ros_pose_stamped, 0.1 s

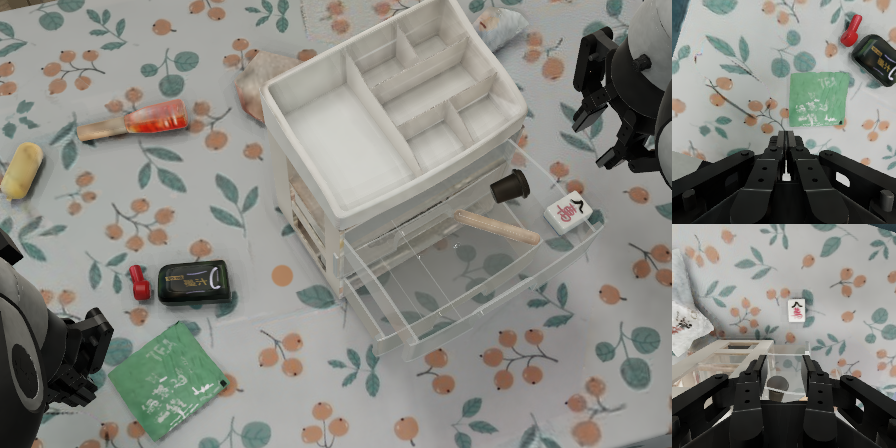R 424 -293 215, 12 7 -99, -96 -24 -13, 32. L 339 215 145, -7 -11 -99, 41 -91 7, 1. Camera 118 39 876, 39 -11 -91, -26 -97 0
right_pose: {position: {x: 0.4241, y: -0.2927, z: 0.2150}, orientation: {x: -0.787, y: 0.614, z: -0.025, w: 0.063}}
right_gripper: {position: 0.0323}
left_pose: {position: {x: 0.3392, y: 0.2155, z: 0.1446}, orientation: {x: 0.976, y: 0.207, z: -0.044, w: 0.047}}
left_gripper: {position: 0.0013}

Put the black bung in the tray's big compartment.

right_pose: {position: {x: 0.4091, y: -0.2686, z: 0.2352}, orientation: {x: -0.772, y: 0.625, z: -0.046, w: 0.103}}
right_gripper: {position: 0.0324}
left_pose: {position: {x: 0.3393, y: 0.2155, z: 0.1446}, orientation: {x: 0.976, y: 0.208, z: -0.044, w: 0.048}}
left_gripper: {position: 0.0000}
